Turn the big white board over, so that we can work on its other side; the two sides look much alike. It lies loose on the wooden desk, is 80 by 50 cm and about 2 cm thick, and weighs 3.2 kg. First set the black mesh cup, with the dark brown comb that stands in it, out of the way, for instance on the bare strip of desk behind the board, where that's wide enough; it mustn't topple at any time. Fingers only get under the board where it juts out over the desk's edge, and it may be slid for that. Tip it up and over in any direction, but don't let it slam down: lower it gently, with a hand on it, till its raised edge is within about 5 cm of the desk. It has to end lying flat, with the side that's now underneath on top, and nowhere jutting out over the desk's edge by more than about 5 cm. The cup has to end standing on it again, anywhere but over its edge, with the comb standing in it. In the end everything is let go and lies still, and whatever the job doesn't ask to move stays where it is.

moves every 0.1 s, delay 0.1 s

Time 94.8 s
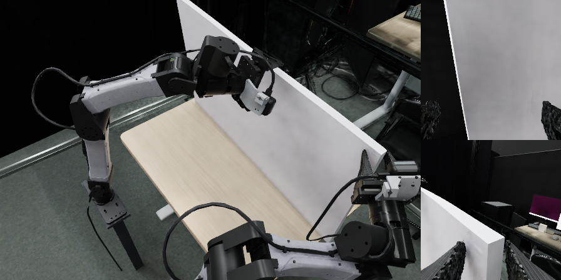C549 R581624346506476597598484490038 L540626405586529542473596489094

R493505501495497505540
R496503501497497513527
R501501500500497522500
R502497500501498524500 L501498501
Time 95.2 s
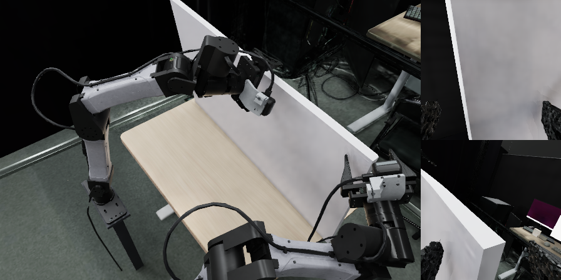C549 R579627347502481598594466491080 L540626405586529542473596489094

R502493499502498523500 L501498501
R502492499502498521500 L501498501
R502493499502498519500 L501498501
R504496500502498517500 L501498501
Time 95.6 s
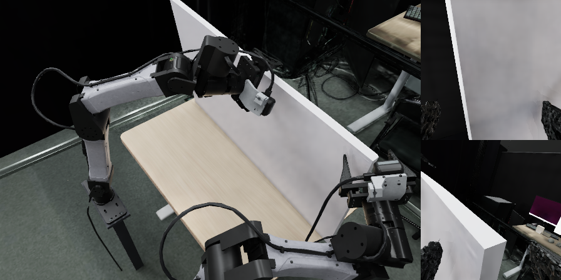C549 R578627347503481598596472492080 L540626405586529542473596489094

R504497500502499514500 L501498501
R503497499502499511500 L501498501
R502496499502500507500 L501498501
R500496499501500503500 L501498501
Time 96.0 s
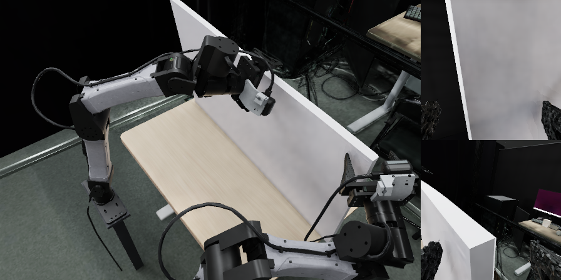C549 R579627347504481598598484493080 L540626405586529542473596489094

R500497500 L501498501
R499497500 L501498501
R499498500 L501498501
R499498500 L501498501
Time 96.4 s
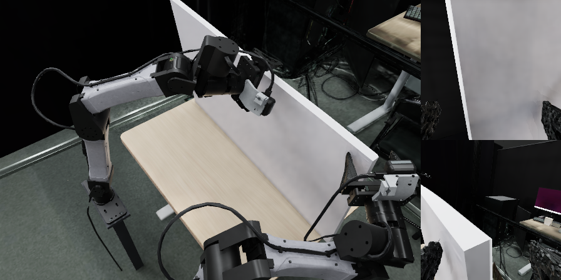C549 R580626347504481598599487493080 L540626405586529542473596489094

L501498501
L501498501
L501498501
hold
R505499491500503499500
R511499482500505499500
R518499473500508499500
